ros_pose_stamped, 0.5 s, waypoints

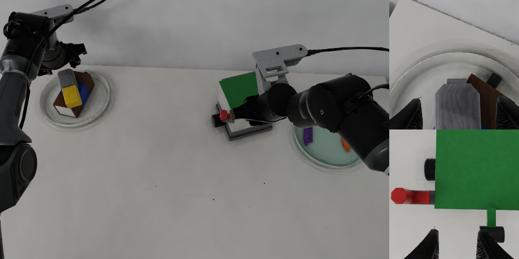R 444 -67 160, 37 20 -91, 36 -93 -7, 30. L 585 400 108, 40 21 -89, 45 -89 -1, 55. Camera 89 31 688, 50 4 -86, 7 -100 0
right_pose: {position: {x: 0.4437, y: -0.0673, z: 0.1598}, orientation: {x: -0.961, y: -0.172, z: -0.203, w: 0.070}}
right_gripper: {position: 0.0300}
left_pose: {position: {x: 0.5848, y: 0.4001, z: 0.1075}, orientation: {x: -0.946, y: -0.226, z: -0.227, w: 0.058}}
left_gripper: {position: 0.0549}

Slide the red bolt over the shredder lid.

right_pose: {position: {x: 0.4429, y: -0.0363, z: 0.1706}, orientation: {x: -0.957, y: -0.158, z: -0.213, w: 0.115}}
right_gripper: {position: 0.0298}
left_pose: {position: {x: 0.5849, y: 0.4002, z: 0.1075}, orientation: {x: -0.946, y: -0.226, z: -0.227, w: 0.058}}
left_gripper: {position: 0.0556}
